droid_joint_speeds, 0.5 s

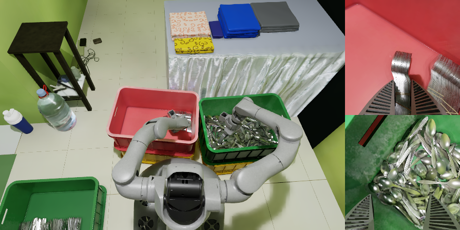R joints 56 -60 -122 -103 84 -67 10, 464 -303 190, 3 4 -100, 70 -72 -1, 119. L joints -34 -13 152 -53 162 -21 42, 638 80 44, 44 27 -86, 57 -82 3, 33. Camera -197 41 1481, 54 1 -84, 3 -100 1

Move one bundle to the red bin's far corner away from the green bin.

[0.00, 0.00, 0.00, 0.00, 0.00, 0.00, 0.00, 0.01, -0.13, 0.42, -0.52, -0.27, -0.67, -0.74, -0.14, 1.00]
